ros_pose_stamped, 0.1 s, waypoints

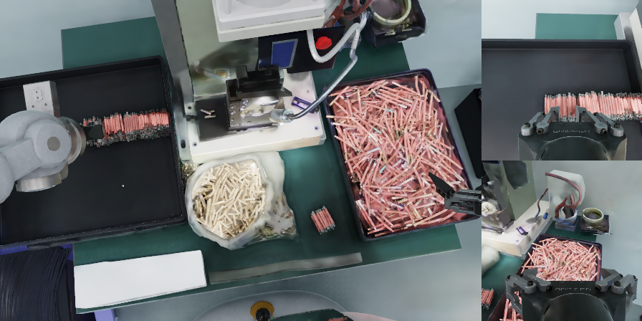R 303 -332 169, 78 24 -57, 29 -96 0, 102. L 493 283 77, 42 -7 -90, -4 -100 6, 26. Camera 100 65 1012, 29 -5 -95, -16 -99 0
right_pose: {position: {x: 0.3031, y: -0.3321, z: 0.1689}, orientation: {x: -0.877, y: -0.131, z: -0.458, w: 0.070}}
right_gripper: {position: 0.1018}
left_pose: {position: {x: 0.4933, y: 0.2834, z: 0.0769}, orientation: {x: 0.975, y: -0.011, z: 0.217, w: 0.035}}
left_gripper: {position: 0.0265}

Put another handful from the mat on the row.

left_pose: {position: {x: 0.4944, y: 0.2812, z: 0.0768}, orientation: {x: 0.975, y: -0.011, z: 0.219, w: 0.035}}
left_gripper: {position: 0.0127}
